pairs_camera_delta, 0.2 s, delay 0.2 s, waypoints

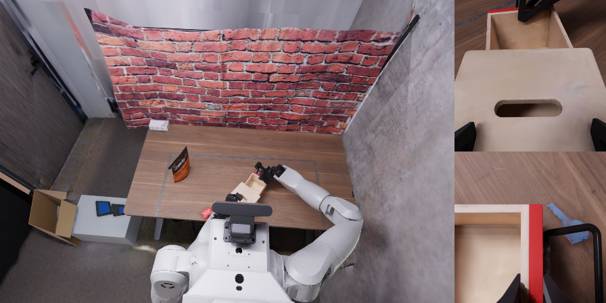R 215 167 1624, -42 23 88, 56 -69 45, 15. L 82 292 1508, 58 -29 76, 73 59 -34, 90. Camera 1555, 1 -53 -85

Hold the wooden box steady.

R: position x=-9 y=+5 z=-4 rotation rx=+0.1 ry=-0.2 rz=+0.0 grip=-15 | L: position x=-8 y=+17 z=+12 rotation rx=-2.3 ry=-1.5 rz=+0.5 grip=-1
